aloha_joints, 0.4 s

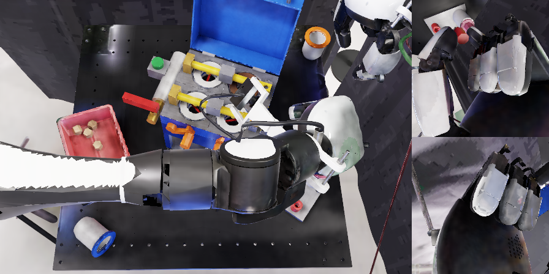R joints 10 -51 71 -4 -37 -67, 513 -236 199, -12 40 -91, -96 -27 1, 38, tips 32 102 73, 33 39 78, 25 75 6, 39 75 -6, 52 74 -22. L joints 4 -102 59 49 42 39, 377 -151 143, 4 3 -100, 57 -82 0, 13, tips 23 -86 66, 22 -46 69, 23 -72 9, 39 -70 -3, 56 -67 -12. Camera 149 -8 721, 40 -1 -92, 0 -100 1
[0.077, -1.782, 1.028, 0.858, 0.734, 0.688, 0.14, 0.023, -0.086, 0.066, 0.022, -0.046, 0.069, 0.023, -0.072, 0.009, 0.039, -0.070, -0.003, 0.056, -0.067, -0.012, 0.183, -0.883, 1.231, -0.068, -0.649, -1.171, 0.40, 0.032, 0.102, 0.073, 0.033, 0.039, 0.078, 0.025, 0.075, 0.006, 0.039, 0.075, -0.006, 0.052, 0.074, -0.022]

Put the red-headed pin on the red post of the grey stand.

[0.189, -1.861, 0.996, 1.073, 0.793, 0.510, 0.00, 0.023, -0.087, 0.066, 0.022, -0.046, 0.069, 0.023, -0.072, 0.009, 0.039, -0.070, -0.003, 0.056, -0.067, -0.012, 0.183, -0.883, 1.231, -0.068, -0.649, -1.171, 0.47, 0.032, 0.102, 0.073, 0.033, 0.039, 0.078, 0.025, 0.075, 0.006, 0.039, 0.075, -0.006, 0.052, 0.074, -0.022]
